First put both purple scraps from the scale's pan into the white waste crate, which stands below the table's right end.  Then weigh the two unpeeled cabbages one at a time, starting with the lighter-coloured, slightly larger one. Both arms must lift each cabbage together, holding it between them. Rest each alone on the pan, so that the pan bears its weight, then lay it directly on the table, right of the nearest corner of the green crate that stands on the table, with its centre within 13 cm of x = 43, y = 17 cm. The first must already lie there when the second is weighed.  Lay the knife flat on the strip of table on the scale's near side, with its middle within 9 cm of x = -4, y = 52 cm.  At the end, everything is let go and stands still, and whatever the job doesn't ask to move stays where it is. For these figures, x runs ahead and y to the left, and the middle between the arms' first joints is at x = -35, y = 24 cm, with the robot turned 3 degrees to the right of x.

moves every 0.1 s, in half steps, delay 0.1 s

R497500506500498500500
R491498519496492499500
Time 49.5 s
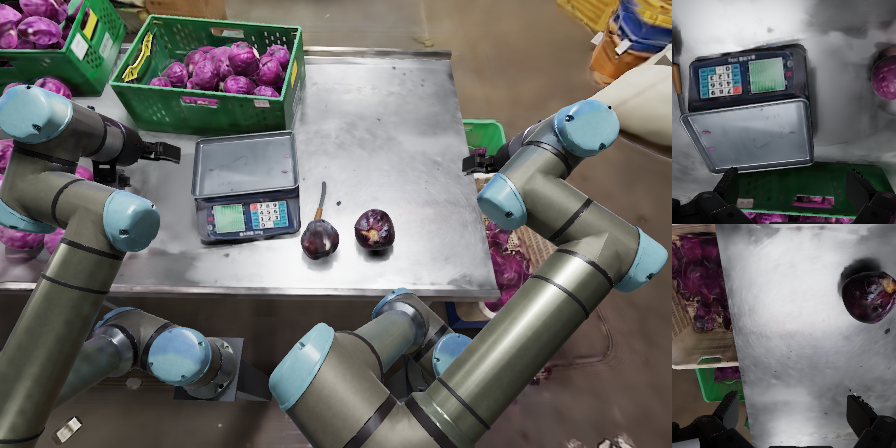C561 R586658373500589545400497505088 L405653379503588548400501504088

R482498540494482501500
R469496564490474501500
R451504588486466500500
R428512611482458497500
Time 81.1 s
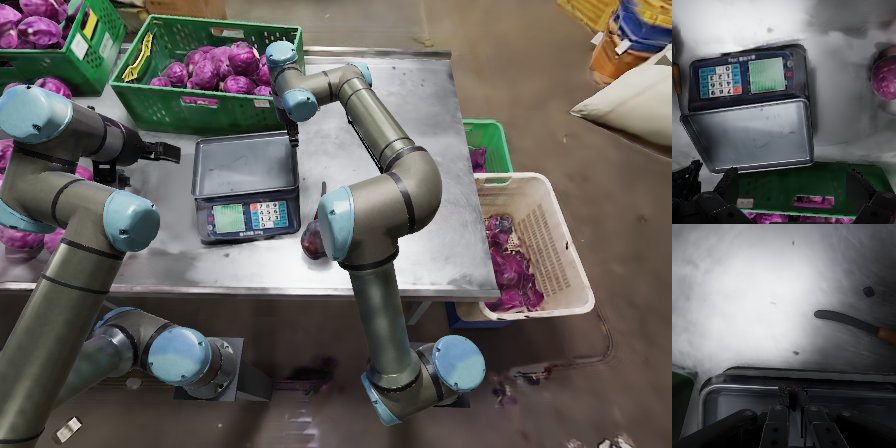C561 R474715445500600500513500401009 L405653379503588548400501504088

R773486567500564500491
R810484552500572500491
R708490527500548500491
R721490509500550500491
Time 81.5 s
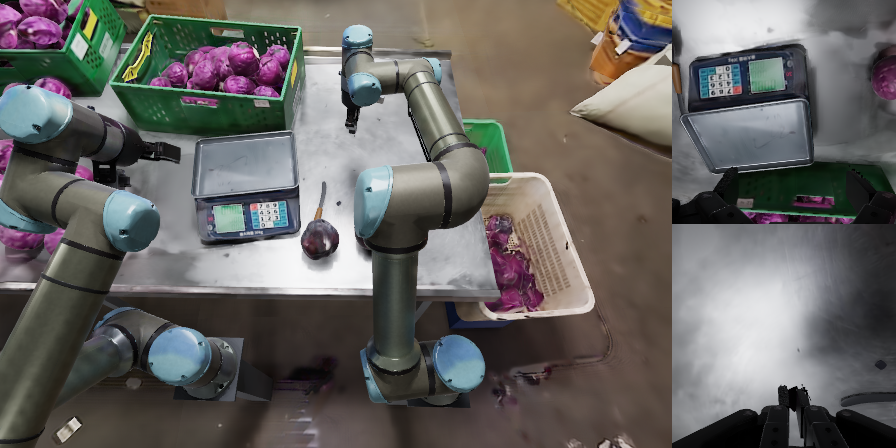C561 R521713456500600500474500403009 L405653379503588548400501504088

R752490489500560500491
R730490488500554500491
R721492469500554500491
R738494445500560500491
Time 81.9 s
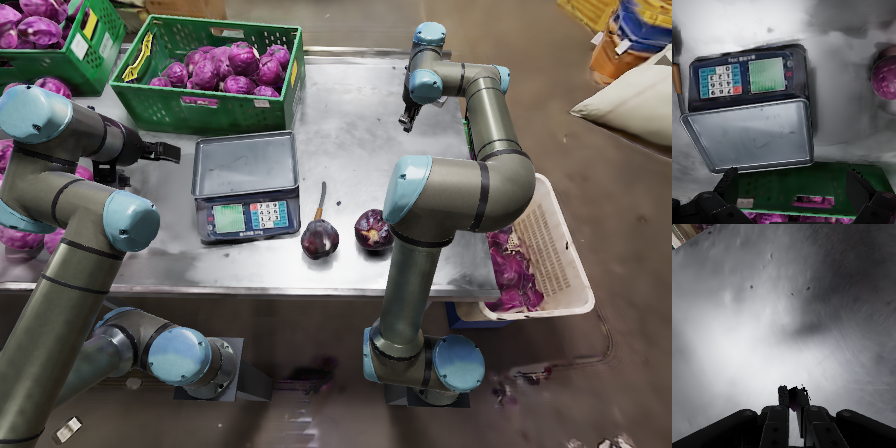C561 R560711455500600500445500417009 L405653379503588548400501504088

R713494447500554500491
R691494434500550500491
R696496417500554500491
R752496378500572500491
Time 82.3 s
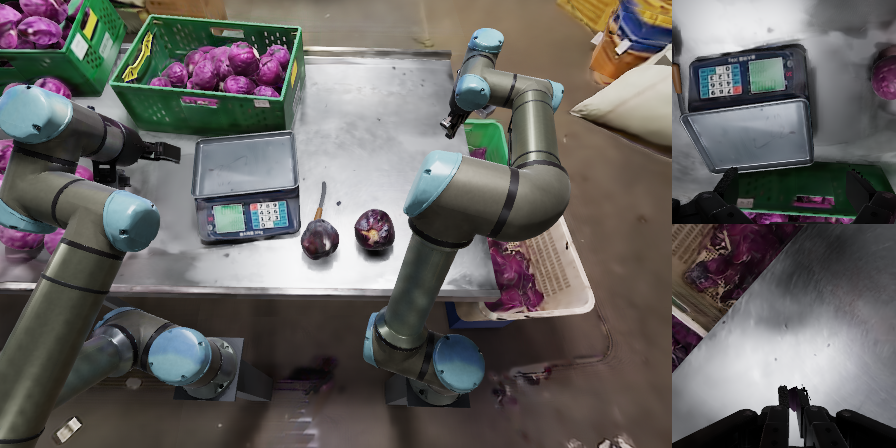C561 R598710445500600500420500439009 L405653379503588548400501504088

R707498380500562500491
R663498392498550500491
R615500413498538500491
R570500445500524500491
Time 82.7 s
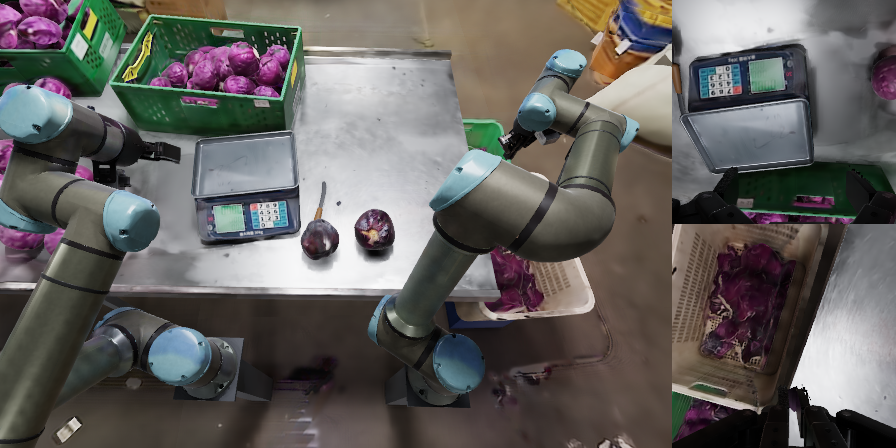C561 R634709424500600500404500473009 L405653379503588548400501504088

R530500474500510500491
R509500493
hold
hold
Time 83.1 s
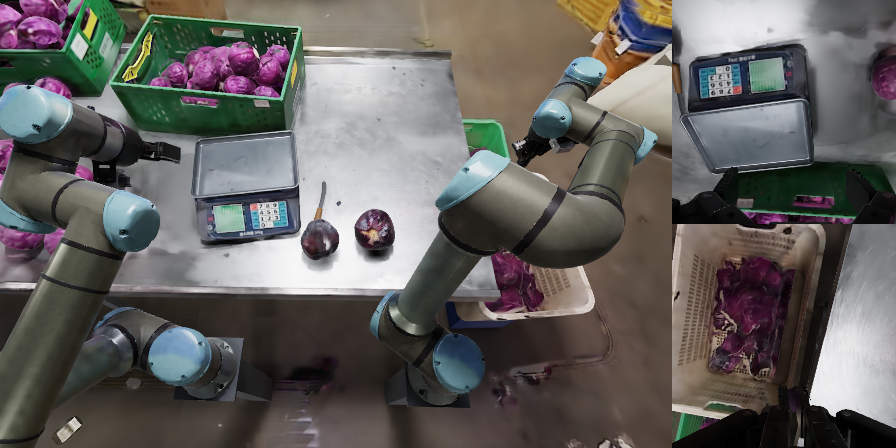C561 R640709419500600500402500480009 L405653379503588548400501504088

hold
R510512503500504500491
R531548508496514499491
R560602517494528501491
R588658519488542500491
R607708513486554500491
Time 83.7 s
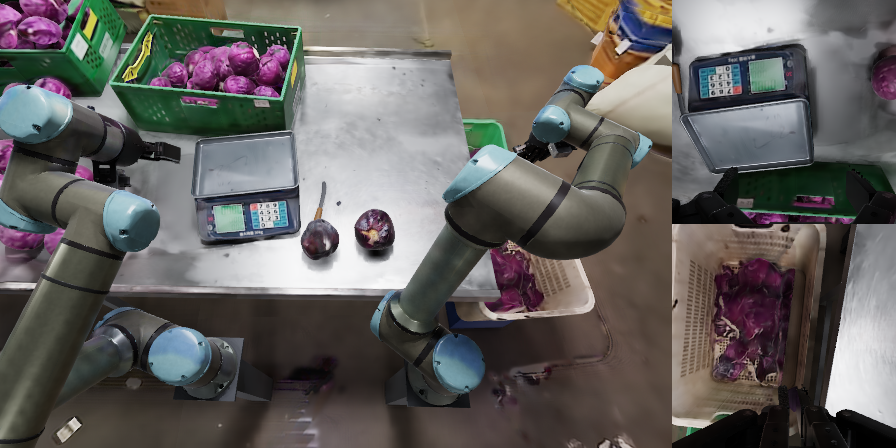C561 R647720421500600497400500491009 L405653379503588548400501504088

R615750500484562498491
R610784479482568497491
R568692479488546498491
R557702466486548498491
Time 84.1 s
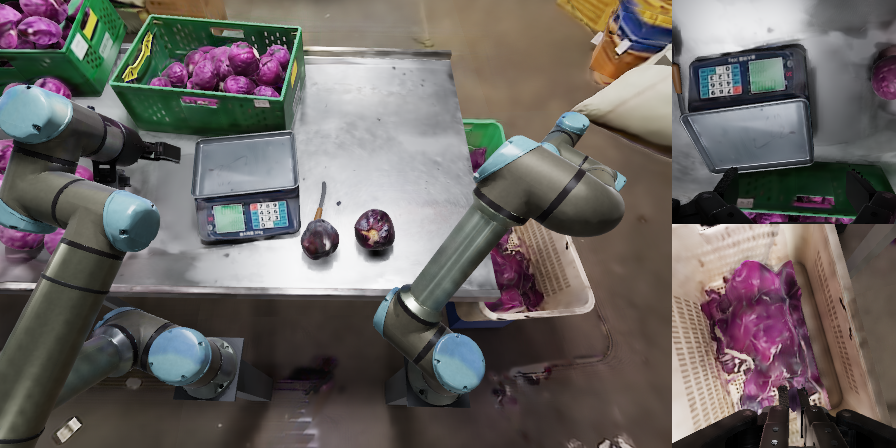C561 R666764421498599488404502528009 L405653379503588548400501504088

R554730449486552496491
R545706450486546498491
R528696441486544496491
R516706430487546494491
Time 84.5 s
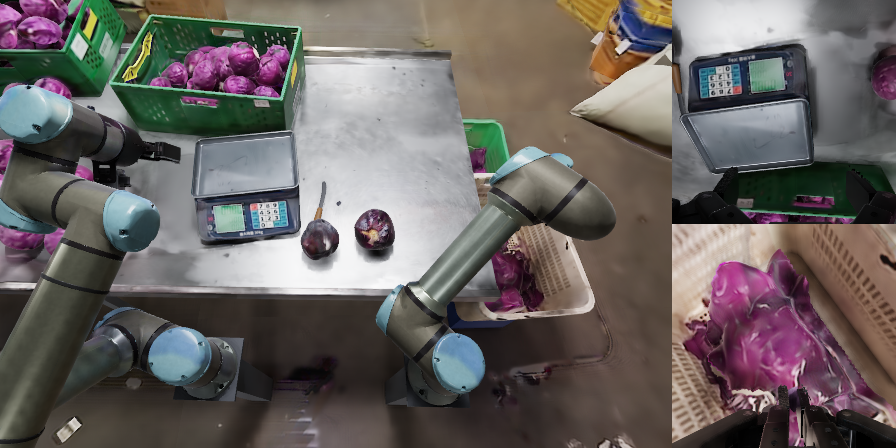C561 R674800413495598481416506554009 L405653379503588548400501504088

R510766400483558492491
R497720405485548494491
R491666422486538496491
R489604448492524497491
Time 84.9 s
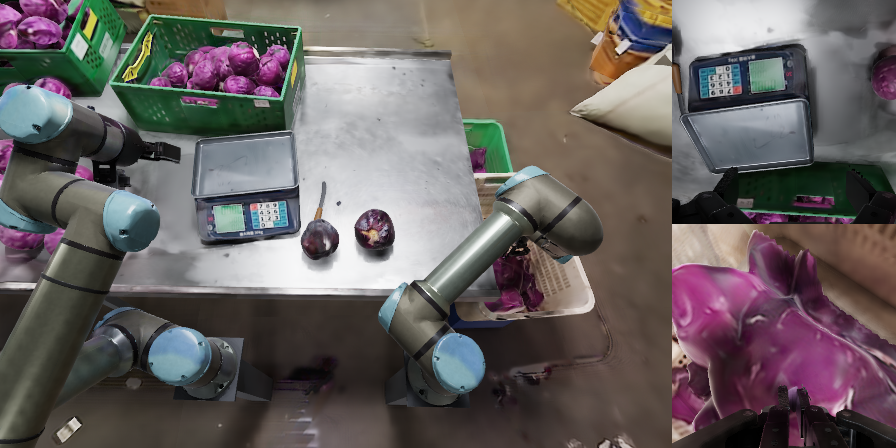C561 R676840398493596474436516576009 L405653379503588548400501504088

R493546475496510497491
R497512492
R499504496
R498504498
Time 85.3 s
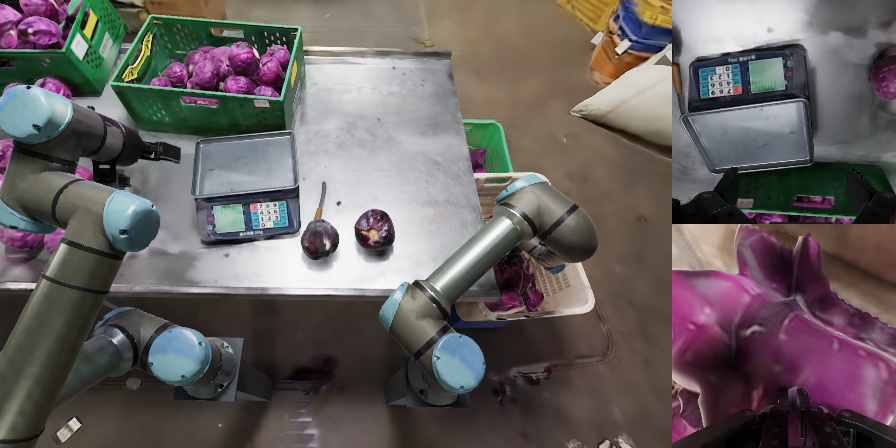C561 R675849394492596472442518580009 L405653379503588548400501504088

hold
hold
hold
R500500500500500500540
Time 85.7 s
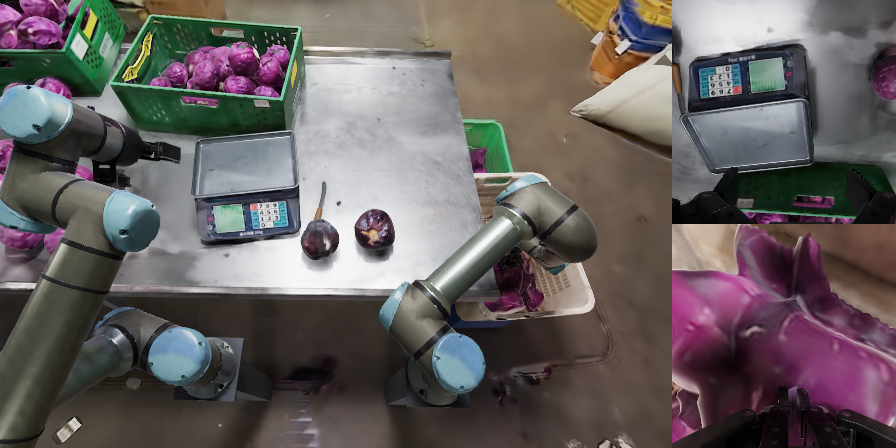C561 R675849393492596472442519579009 L405653379503588548400501504088

R500498500500500500540
R500486500500500500540
R500476500500500500537
R500466500500500500524
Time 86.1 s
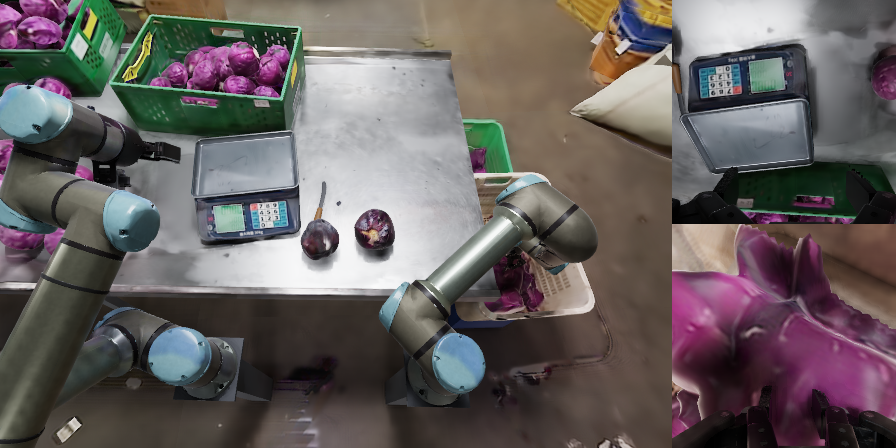C561 R675848393492596472442519579042 L405653379503588548400501504088

R502466502500500500511
R502476502
R502488502
hold
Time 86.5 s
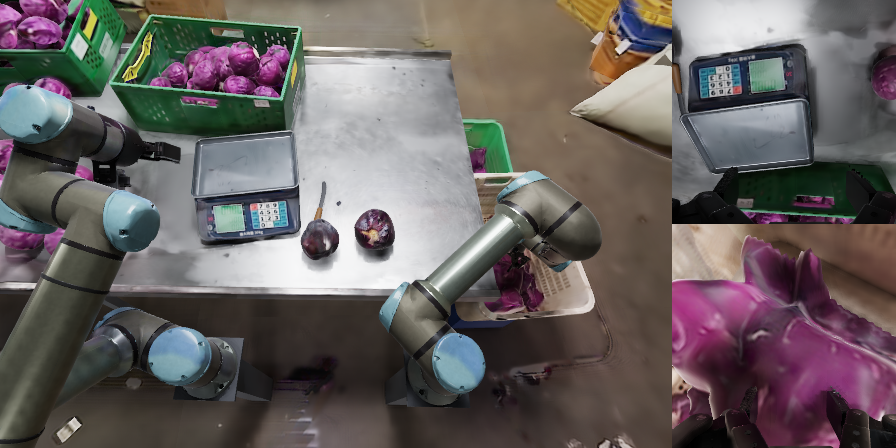C561 R675843393492596472442519579060 L405653379503588548400501504088

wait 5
R499488504500502500500
R500458516503510496500
R498412532505518493500
R494368546508528489500
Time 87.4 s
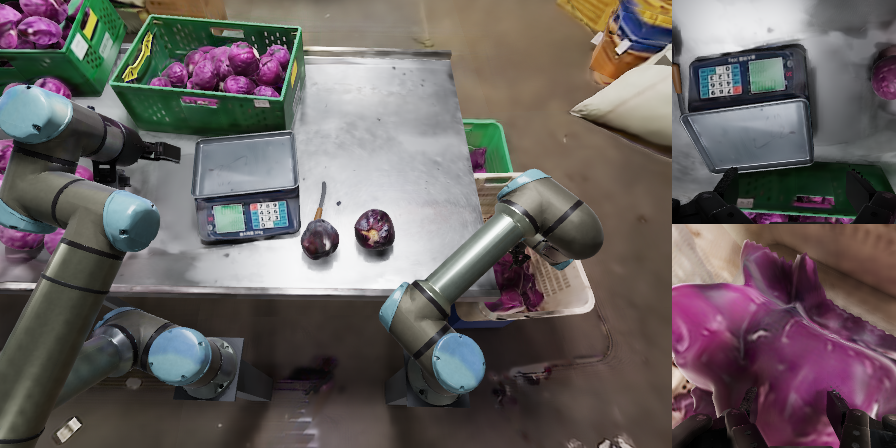C561 R675839395492596473445519582060 L405653379503588548400501504088

R486328555508534487500
R474302555510542485500
R460280553512546486500
R445270543514550486500
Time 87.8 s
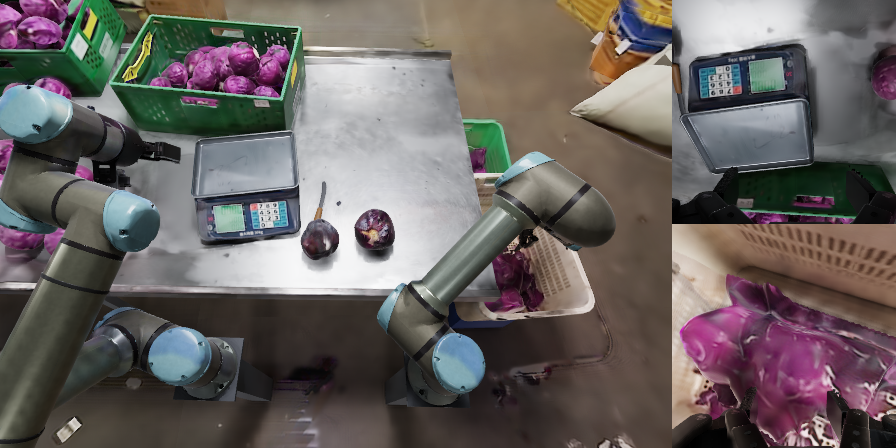C561 R672808404495598480466518593060 L405653379503588548400501504088

R429270532516552488500
R417280519516552488500
R410294507516550490500
R408314497513546492500
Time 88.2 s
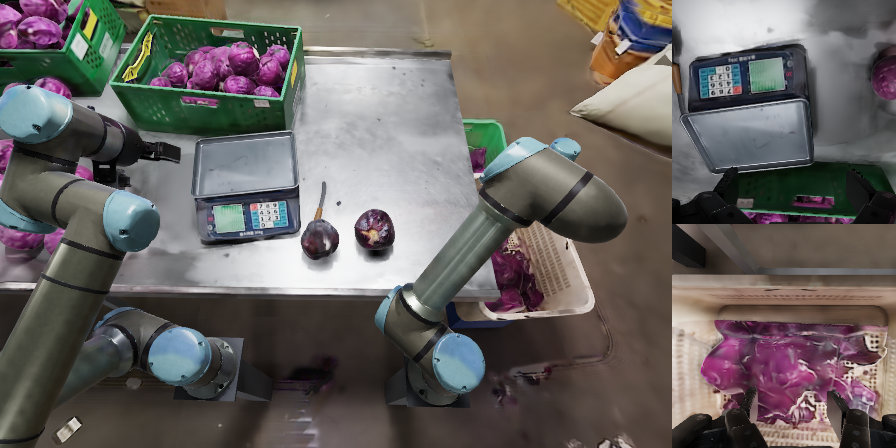C561 R659767410498600490499510600060 L405653379503588548400501504088

R411344489513540496500
R421376487510534497500
R439410485508526499500
R461444490504516499500
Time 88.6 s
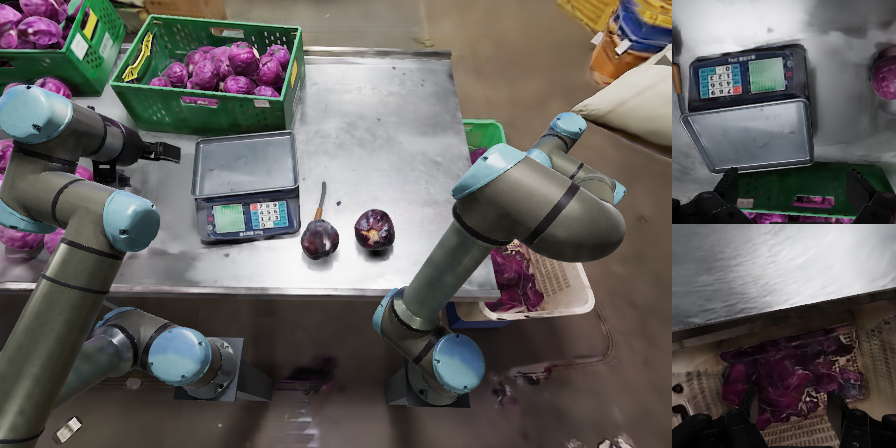C561 R644739408500600498524502597060 L405653379503588548400501504088

R480476495502506500500
R494496499
hold
hold
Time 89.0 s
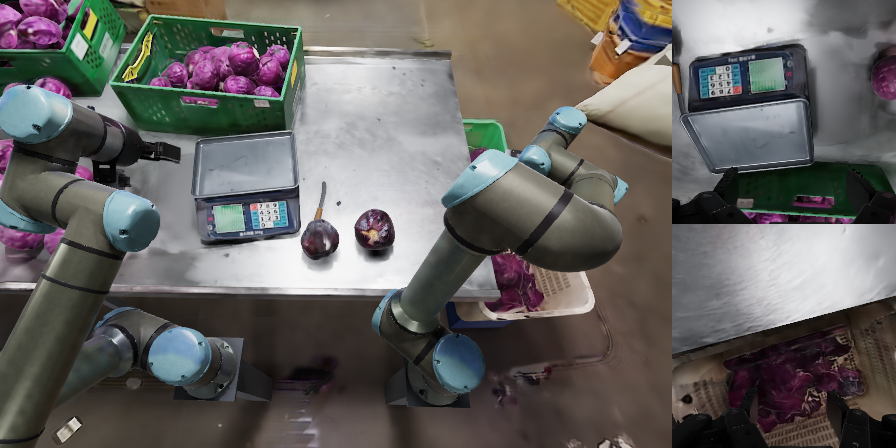C561 R641734407500600500528500596060 L405653379503588548400501504088

hold
R490498497502502500500
R465490489504508501500
R426476477510516503500
R384466465513524506500
R351462451519532509500
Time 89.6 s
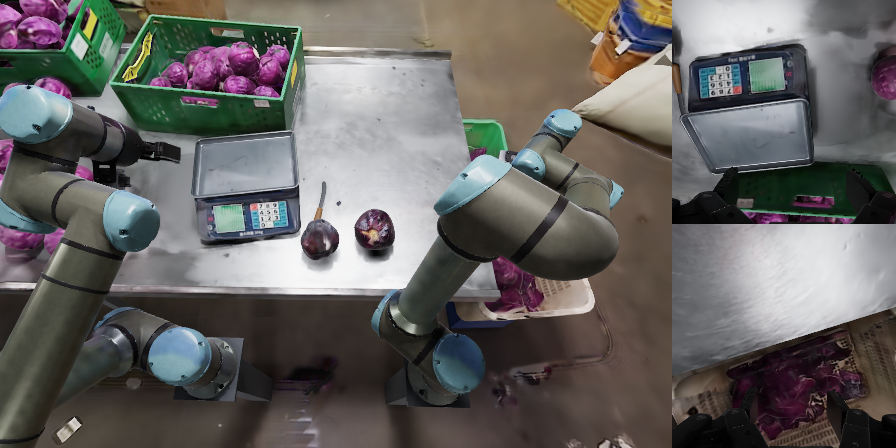C561 R632732404499600503534497594060 L405653379503588548400501504088

R325468437520538513500
R309476423522540515500
R298490411520542519500
R298506401519542521500
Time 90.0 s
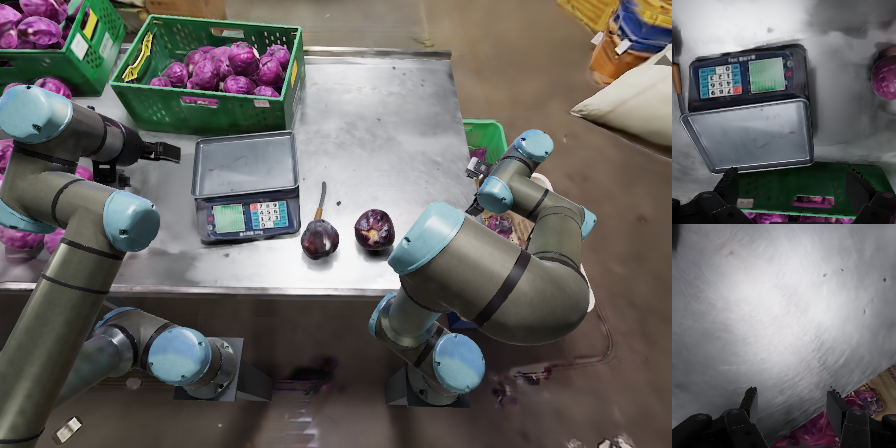C561 R601726392493598517556490582060 L405653379503588548400501504088

R305522396519540525500
R319534396516538527500
R338544402514534526500
R359550411511530526500
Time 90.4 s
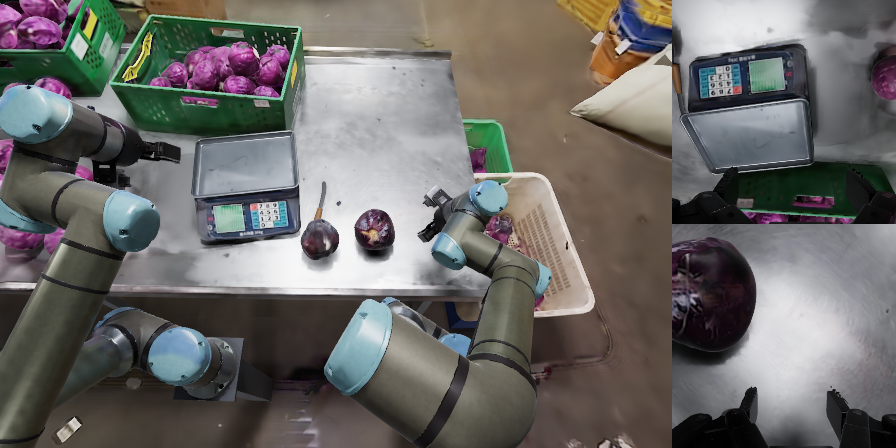C561 R566730373484594530576492565060 L405653379503588548400501504088

R387550427509524521500
R417540446506518517500
R448526466505510511500
R478512485501504504500
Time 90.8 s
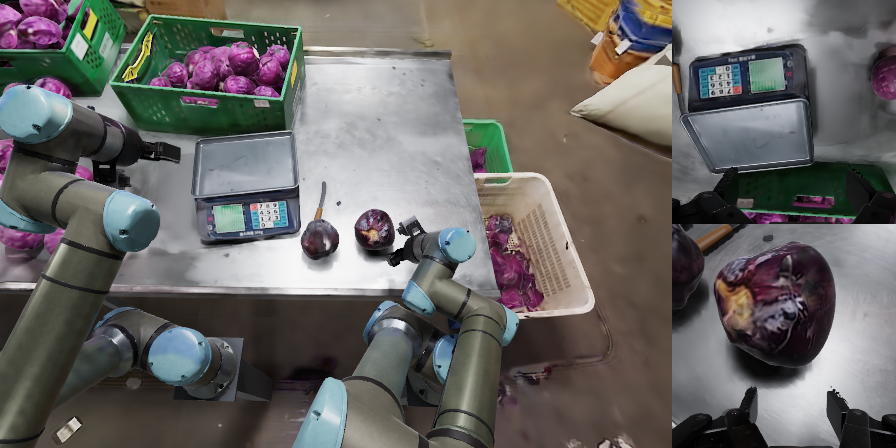C561 R547739361477590538585499552060 L405653379503588548400501504088

R494502497
hold
hold
hold
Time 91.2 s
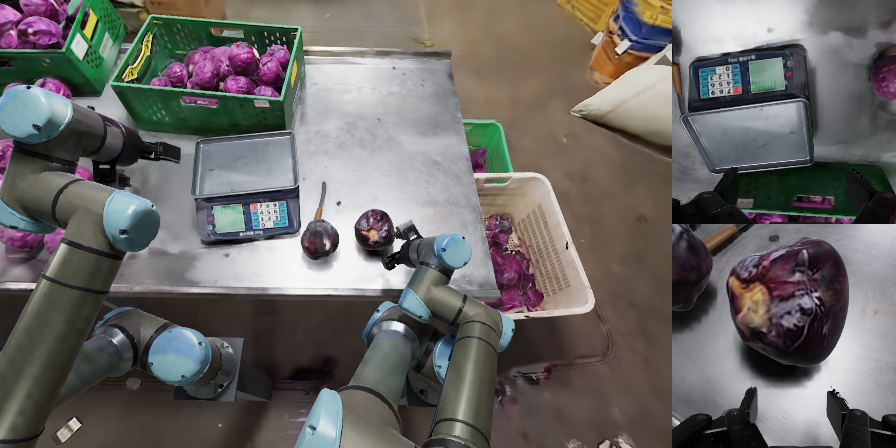C561 R545740360477589539586500552060 L405653379503588548400501504088

hold
L507502505498500498500
L527510520495498495500
L559522541488498488500
L592538562478496483500
L621554574471494480500
L648572583465490479500
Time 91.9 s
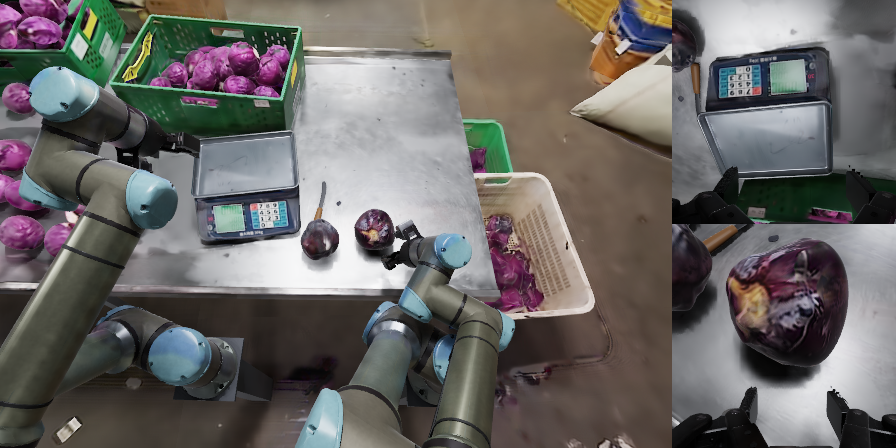C561 R545739360477589539586500552060 L416658386509591540400509502088

L670590585459488478500
L688608583453486477500
L702628573448482479500
L708644560446480484500
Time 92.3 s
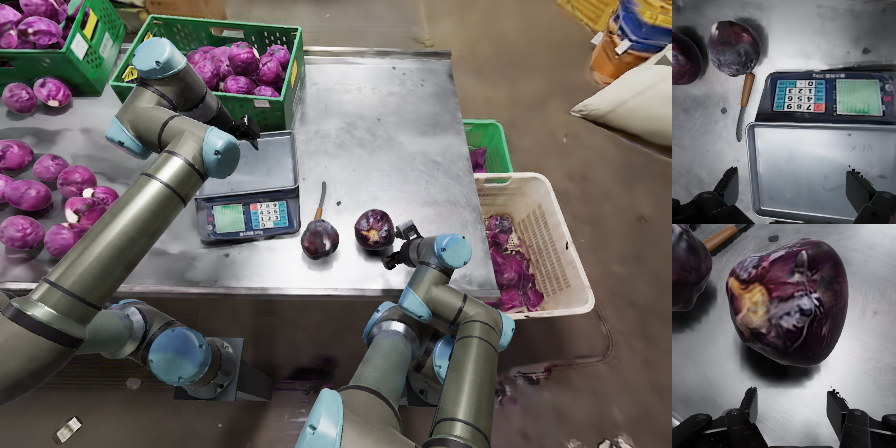C561 R545739360477589539586500552060 L447675401520597516403522490088

L708658542445478488500
L703668525444478494500
L693674507444476498500
L675670492447478503500
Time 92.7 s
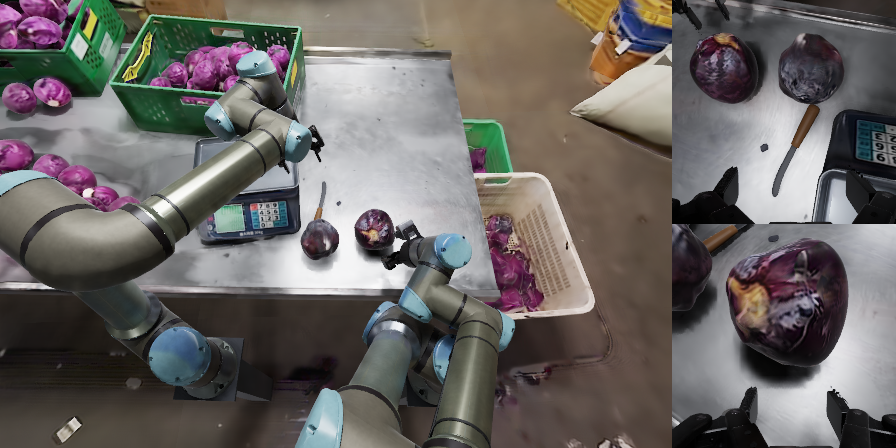C561 R545739360477589539586500552060 L484703408527595485407521469088

L654664481453478503500
L627648473459482506500
L601626472465484507500
L574594476473488506500
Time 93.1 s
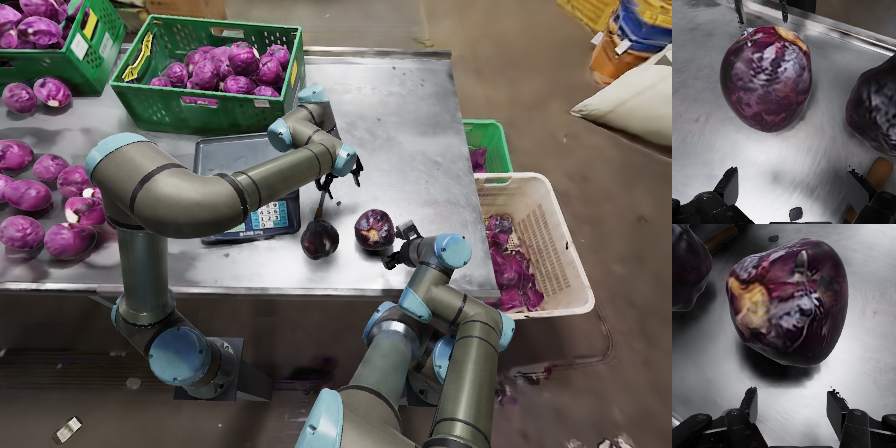C561 R545739360477589539586500552060 L511732405528588462412507453088

L545560482483492504500
L519526493494496501500
L505506497
hold
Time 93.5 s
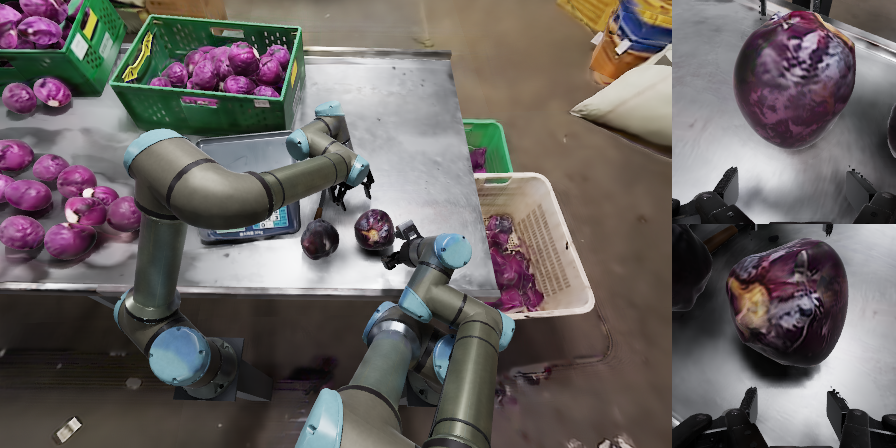C561 R545739360477589539586500552060 L519742402528585454415500448088

hold
hold
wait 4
R497508508500500500514 L505508493500500500487
R494516515500500500514 L508514485500500500486
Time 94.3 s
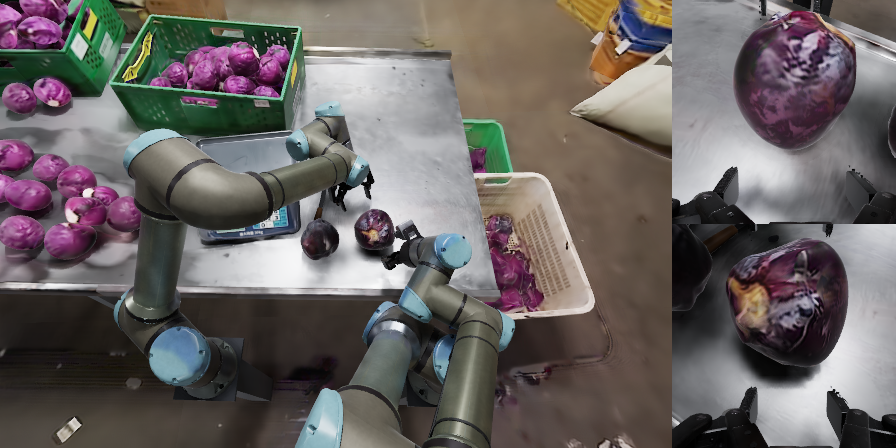C561 R545739360477589539586500552060 L519742402528585455415500448088

R489522521500500502513 L511520479500500500487
R489524519 L511520479
R489522519 L513520480
R489524519 L511522477
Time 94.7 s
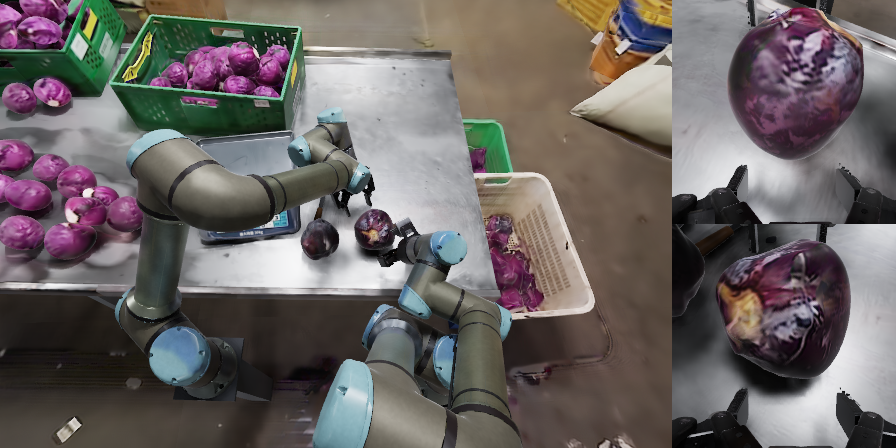C561 R544743364476589539586500552074 L521745399528585455415501448074

R489522519 L511522477
R489522521 L511524477
R489520519 L511522479
R489522519 L511526479
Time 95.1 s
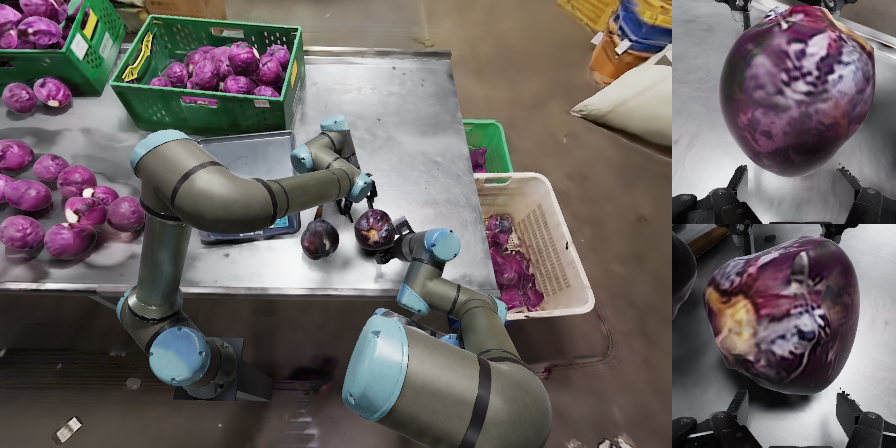C561 R542747367476589539586500552074 L523749395528585455415501448074

R492522517 L511524481
R492522517 L511524481
R494516511 L506518487
R493512509 L506514487
